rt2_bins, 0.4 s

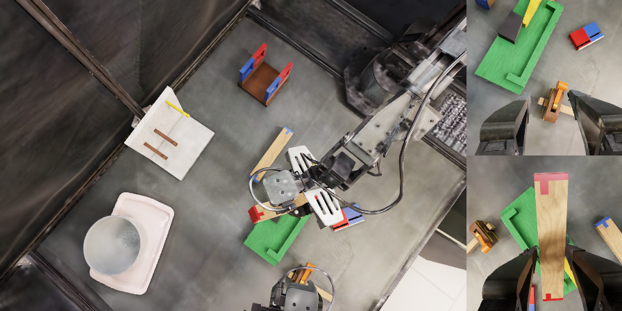R 19 -47 147, 4 48 -88, 84 -48 -23, 28. L -91 66 134, 16 -60 -78, -84 -50 21, 43. Camera 97 35 766, 12 -14 -98, -77 -64 0

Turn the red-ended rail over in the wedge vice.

0 114 135 111 93 120 174 255 106 146 103 155 110 81 81
